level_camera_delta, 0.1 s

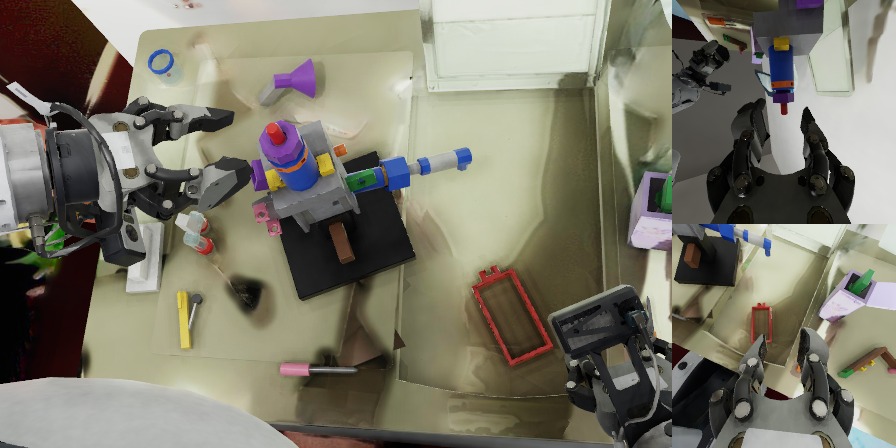R 82 731 142, -26 58 77, 94 -3 34, 43. L -217 531 272, 81 52 28, -29 -5 96, 44. Camera 847, -21 92 34, 97 23 0

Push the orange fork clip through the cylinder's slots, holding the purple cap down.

R518521485494512500501 L500500500500500500501
